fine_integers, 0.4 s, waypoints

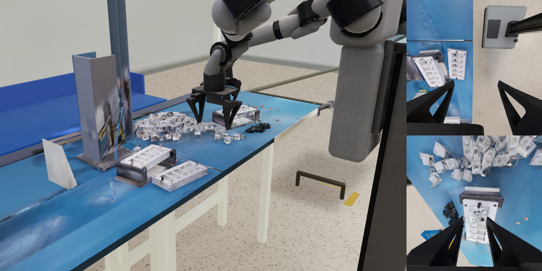R 535 -228 89, -17 5 -98, 94 -28 -18, 43. L 307 189 181, 0 1 -100, -100 -3 0, 89. Camera -277 1014 537, 56 -75 -36, -80 -60 1
53532,-22833,8876,-23962,-17943,1649,4343,30674,18910,18068,-22567,21818,82,8948

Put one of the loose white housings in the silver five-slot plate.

53461,-22777,8399,-23895,-17974,1729,3255,30680,18910,18074,-22566,21817,81,8929
